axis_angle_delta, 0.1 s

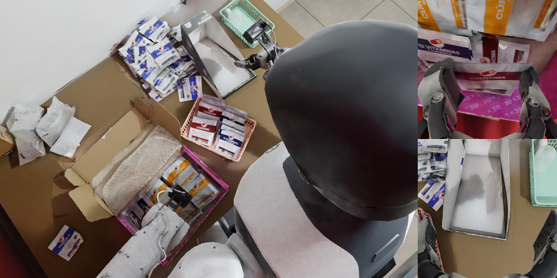R 456 -234 193, 80 14 -58, 15 -99 -3, 120. L 176 315 64, 11 13 -99, -95 -28 -14, 71. Camera 86 194 1125, 21 -16 -96, -59 -81 0

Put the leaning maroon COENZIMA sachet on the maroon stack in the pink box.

left position: -0.8 0.1 -2.2; rotation: -0.08 0.48 0.87 0.7; gripper: 6.5
